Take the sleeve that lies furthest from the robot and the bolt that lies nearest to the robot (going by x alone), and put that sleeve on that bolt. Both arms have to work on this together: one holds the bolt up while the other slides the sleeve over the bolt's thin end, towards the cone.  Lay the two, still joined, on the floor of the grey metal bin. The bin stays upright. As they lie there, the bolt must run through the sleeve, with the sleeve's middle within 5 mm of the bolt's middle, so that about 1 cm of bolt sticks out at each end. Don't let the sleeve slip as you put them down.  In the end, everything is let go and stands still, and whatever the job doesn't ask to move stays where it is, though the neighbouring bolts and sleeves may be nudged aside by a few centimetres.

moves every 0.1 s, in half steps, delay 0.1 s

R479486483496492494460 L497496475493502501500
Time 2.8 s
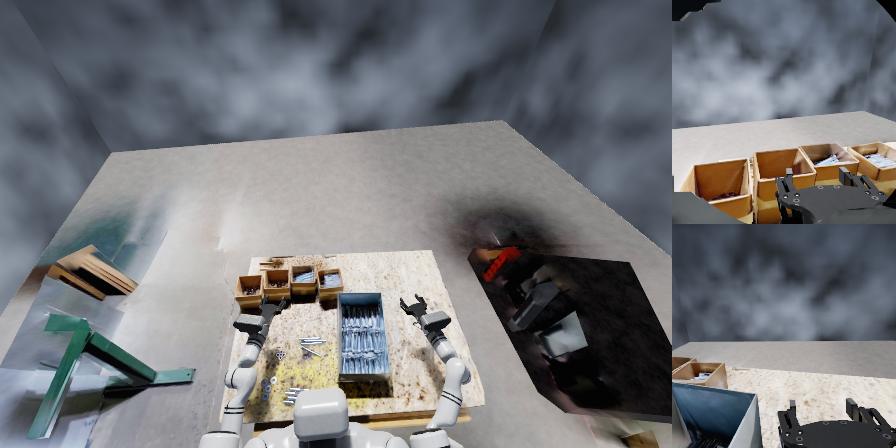C547 R573763398474528592596501527062e569751275 L437762397515526595599497485062e422754265

R460472465490484487460 L495492448483504504500
R456466459490480483471 L489490442483504506500
R459470458490480481490 L491496453486510507500e420474485
R455472456488480482500e550478494 L491502464488518508500e394460490
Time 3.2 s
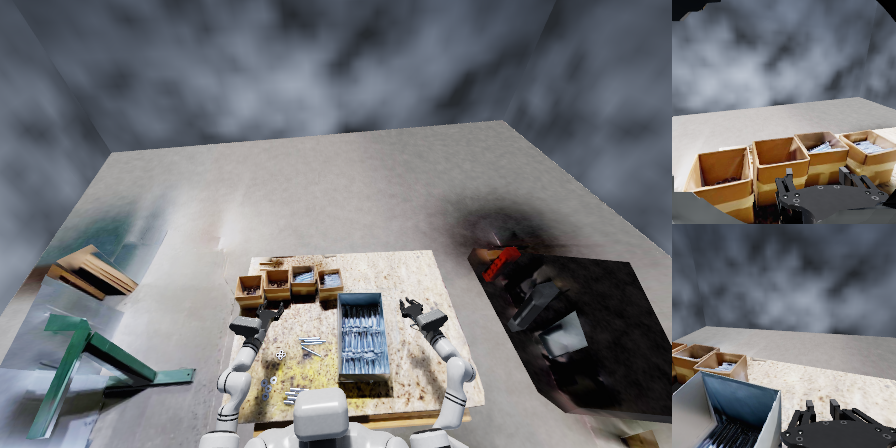C547 R565758391467536587593496537022e573750274 L437760388518535592598496482062e418752263

R458474460490482483500e548476500 L481504471492520514500
R461482457490480481500 L484504474494520510500
R454490454488478482500 L488506476492522510500
R455490461489480485500 L484508481492516510500
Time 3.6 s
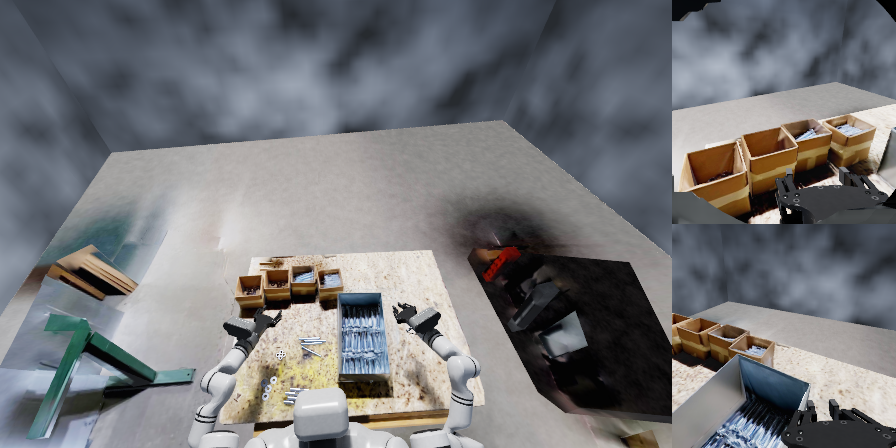C547 R555754382460547578586490551021e581746274 L437761382529542586595500468062e401745261

R455494461490480483500 L485506483494518509500
R449502454490478483500 L491506484494522509500
R455502461491480486500 L486506486494518509500
R457502461489480485500 L490504487495518507500
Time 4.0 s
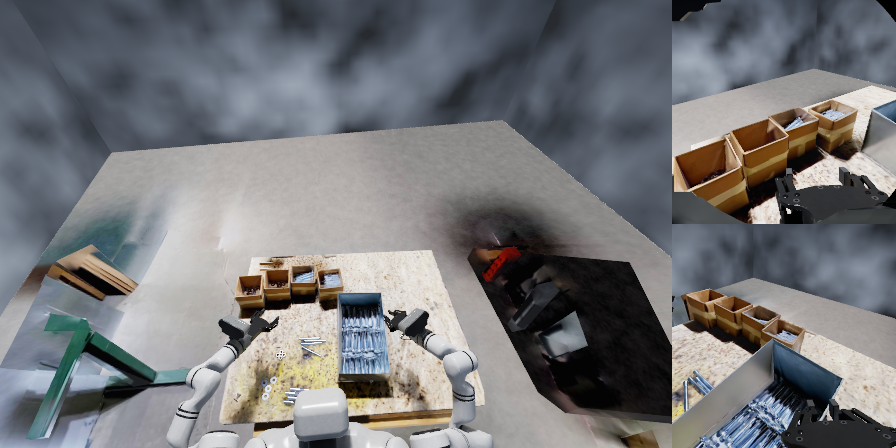C547 R545754373455558568576486563021e587741278 L435762379538547579589504455062e389735261

R451500457488478482500 L491506484495522507500
R453500462491480486500 L490506487495518507500
R455500463493480486500 L489506489493518506500
R451502455490478483500 L493506486494522509500
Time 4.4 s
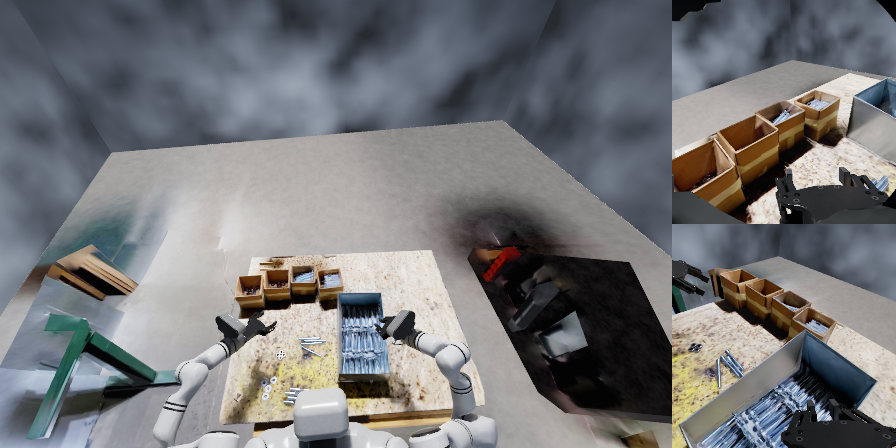C547 R536755365452568556565484574021e589737285 L434764375547552571581506442062e383728263

R455500461491480484500 L492504488495518507500
R455500461491480484500 L492504488495518507500
R449502456489478485500 L493506486493520506500
R455500463491480486500 L494504489494518504500
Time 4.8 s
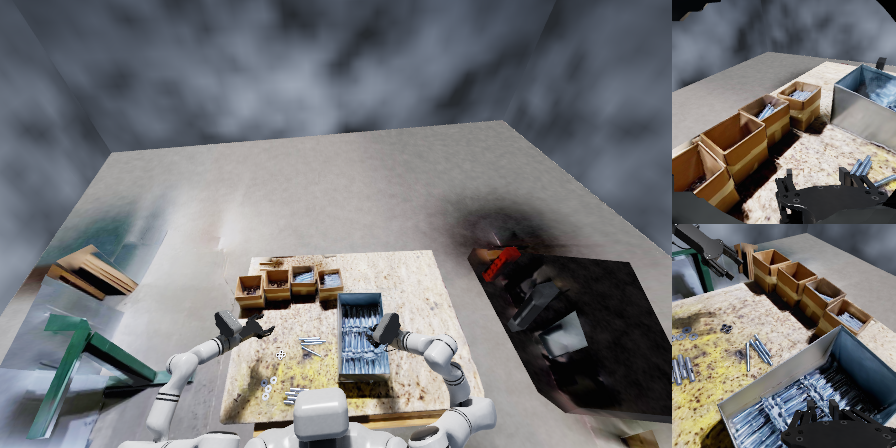C547 R526756356453577543552484584021e589731294 L433765372554557562571508430062e381724268

R457500461491480486500 L494504489496520505500
R451500455490478483500 L493504486495522507500
R455500463491480486500 L494502489495518507500
R455500463491478486500 L494500489495518507500
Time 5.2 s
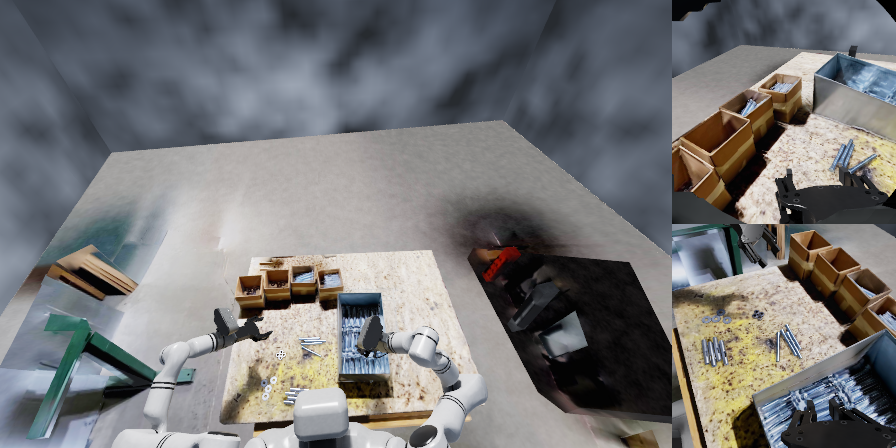C547 R517756347457585530538487591021e585725306 L432767369560561551560508420062e380721274

R449502456489478485500 L494504487495522507500
R452500459490480487500 L494504489496518505500
R452502459490480487500e463454544 L496502490496518505500
R449506456489478485500e456448545 L495504485495522507500
